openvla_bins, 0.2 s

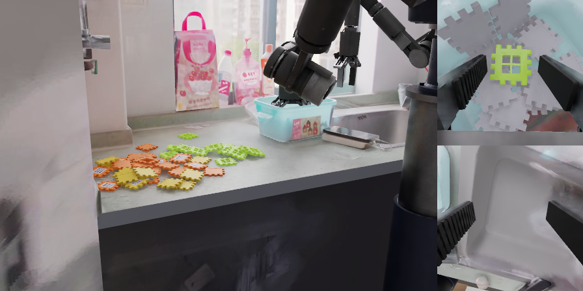R 460 -215 1657, -2 97 25, 70 -17 69, 75. L 240 -86 1547, 4 67 74, 100 -1 -4, 61. Camera 409, 0 -96 -29

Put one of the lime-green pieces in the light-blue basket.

128 128 128 128 128 128 255 125 108 116 128 129 130 234
